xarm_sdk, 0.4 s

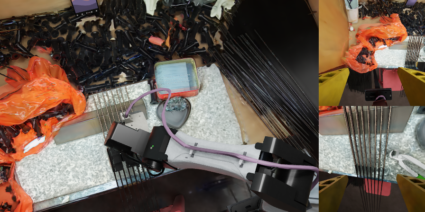R 246 -10 78, 24 20 -95, 0 -98 -20, 94. L 276 336 324, 48 -2 -88, -2 -100 1, 94. Camera 51 -7 1048, 29 -10 -95, -34 -94 0
right.set_servo_cartesian([245.7, -10.2, 78.2, -167.9, -13.6, -2.7])
right.set_gripper_position(850)
left.set_servo_cartesian([275.7, 336.3, 323.8, 179.1, -28.5, -0.6])
left.set_gripper_position(850)

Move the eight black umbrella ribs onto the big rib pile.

right.set_servo_cartesian([246.3, 4.4, 73.9, -167.0, -13.4, -2.9])
